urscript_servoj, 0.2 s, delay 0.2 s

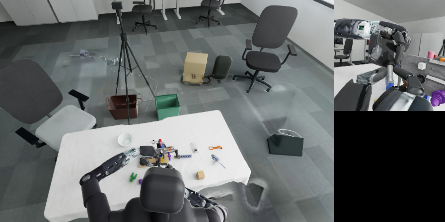R joints -23 -30 53 -111 -13 -1 -49, 306 -8 193, 59 78 23, 78 -61 9, 11, tips 17 24 127, 21 66 145, 6 38 86, -11 34 83, -29 33 81. L joints -63 38 -50 -90 -15 -26 -23, 325 9 200, -18 -56 -81, 43 -79 44, 11, tips -34 17 128, -32 63 143, -11 34 84, 6 36 82, 22 39 80. Camera -67 -34 1186, 63 -3 -78, -5 -100 0
servoj([-0.4002, -0.5216, 0.9324, -1.9307, -0.2217, -0.0146, -0.8553]) # right
rq_move(227) # right
set_thumb([0.017, 0.024, 0.127]) # right
set_index([0.021, 0.066, 0.145]) # right
set_middle([0.006, 0.038, 0.086]) # right
set_ring([-0.011, 0.034, 0.083]) # right
set_little([-0.029, 0.033, 0.081]) # right
servoj([-1.1062, 0.6563, -0.8701, -1.5674, -0.2627, -0.4596, -0.3987]) # left
rq_move(226) # left
set_thumb([-0.034, 0.017, 0.128]) # left
set_index([-0.032, 0.063, 0.143]) # left
set_middle([-0.011, 0.034, 0.084]) # left
set_ring([0.006, 0.036, 0.082]) # left
set_little([0.022, 0.039, 0.080]) # left

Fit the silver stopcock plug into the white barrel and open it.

rq_move(179) # right
set_thumb([0.017, 0.019, 0.127]) # right
set_index([0.021, 0.071, 0.146]) # right
rq_move(255) # left
set_thumb([-0.034, 0.016, 0.128]) # left
